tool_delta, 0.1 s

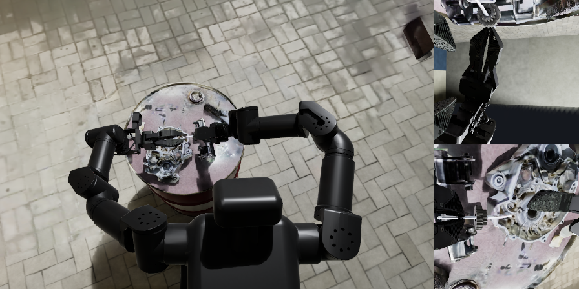R -72 1202 482, -50 83 25, -10 -34 93, 3. L -147 1112 436, 100 1 10, 1 -100 0, 65. Camera 1298, -1 94 34, 100 1 0

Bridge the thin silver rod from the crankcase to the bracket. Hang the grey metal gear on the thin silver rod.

R497499504500500500497 L500500500500500500501
